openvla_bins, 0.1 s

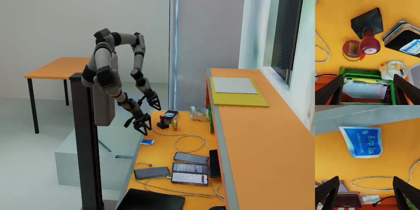R -56 149 1804, 49 86 16, 29 -33 90, 73. L 8 13 1980, 55 77 33, -10 -33 94, 67. Camera 828, 0 -94 -34

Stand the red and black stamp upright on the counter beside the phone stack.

128 128 128 128 128 128 210 128 128 128 128 128 128 190
